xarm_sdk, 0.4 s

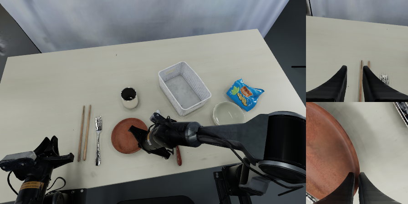R 157 10 58, 13 32 -94, -62 -71 -33, 4. L 181 291 177, 95 0 -31, 2 -100 8, 16. Camera -8 -2 718, 46 -6 -89, -14 -99 0
right.set_servo_cartesian([157.2, 9.5, 58.5, -160.6, 6.1, -39.2])
right.set_gripper_position(36)
left.set_servo_cartesian([180.6, 291.2, 176.7, 166.2, -71.5, 14.3])
left.set_gripper_position(138)

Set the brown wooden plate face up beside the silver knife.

right.set_servo_cartesian([157.5, 9.2, 40.4, -160.2, 5.7, -39.1])
right.set_gripper_position(0)
left.set_servo_cartesian([180.6, 291.2, 176.6, 166.2, -71.6, 14.3])
left.set_gripper_position(145)
